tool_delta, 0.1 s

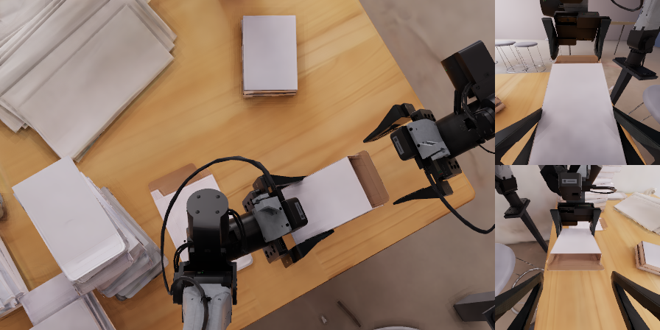R 204 1142 231, -79 50 -35, -41 0 91, 98. L 96 1184 181, 89 23 39, 41 -2 -91, 86. Camera 1264, 0 98 20, 100 0 0

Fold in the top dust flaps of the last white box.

R501499501501500502501 L500500500500500500497
